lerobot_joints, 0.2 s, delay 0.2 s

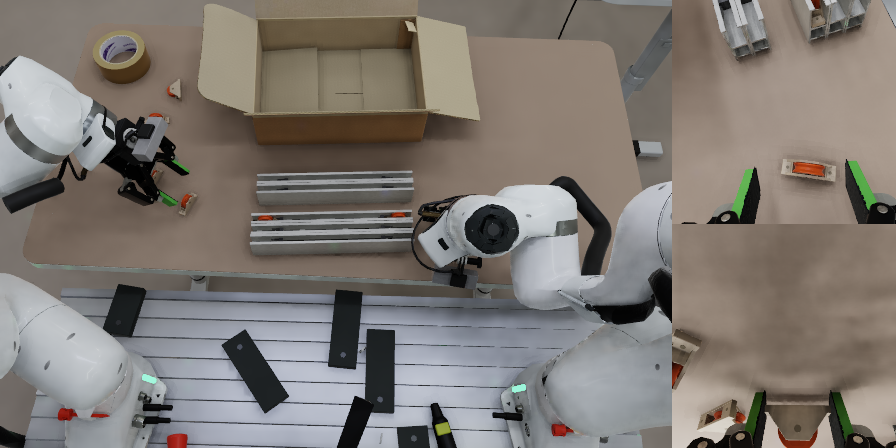R joints 38 -25 -6 -172 -70 160 -78, 317 -222 16, 49 -4 -87, 10 100 1, 50. L joints -28 -23 34 -158 -31 126 126, 337 310 58, -12 -60 -79, -98 18 1, 66. Camera -196 -9 1026, 43 1 -90, 4 -100 0
{"right_j1.pos": 37.6, "right_j2.pos": -25.3, "right_j3.pos": -6.4, "right_j4.pos": -172.2, "right_j5.pos": -70.4, "right_j6.pos": 159.7, "right_j7.pos": -78.0, "right_grip.pos": 56, "left_j1.pos": -28.4, "left_j2.pos": -23.3, "left_j3.pos": 33.7, "left_j4.pos": -157.7, "left_j5.pos": -31.3, "left_j6.pos": 125.7, "left_j7.pos": 125.9, "left_grip.pos": 75}

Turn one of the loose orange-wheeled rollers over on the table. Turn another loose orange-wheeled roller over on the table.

{"right_j1.pos": 37.3, "right_j2.pos": -24.8, "right_j3.pos": -5.2, "right_j4.pos": -171.9, "right_j5.pos": -70.9, "right_j6.pos": 159.1, "right_j7.pos": -76.4, "right_grip.pos": 75, "left_j1.pos": -20.2, "left_j2.pos": -36.4, "left_j3.pos": 21.6, "left_j4.pos": -166.8, "left_j5.pos": -27.6, "left_j6.pos": 135.4, "left_j7.pos": 103.5, "left_grip.pos": 75}
